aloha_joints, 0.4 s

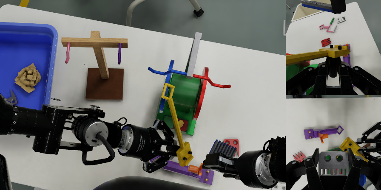R joints 93 -45 -37 114 -20 10 -16, 241 -107 218, 3 45 -89, 3 89 45, 62. L joints -58 27 8 -98 -31 6 7, 270 -10 170, 16 -78 -60, -96 2 -28, 17. Camera 78 32 1034, 35 9 -93, 25 -97 0
[-1.006, 0.466, 0.142, -1.702, -0.548, 0.097, 0.118, 0.20, 1.624, -0.778, -0.642, 1.987, -0.357, 0.166, -0.285, 0.71]

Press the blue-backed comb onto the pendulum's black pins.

[-1.055, 0.539, 0.123, -1.731, -0.547, -0.021, 0.211, 0.00, 1.798, -0.832, -0.640, 2.133, -0.722, 0.295, -0.241, 0.24]
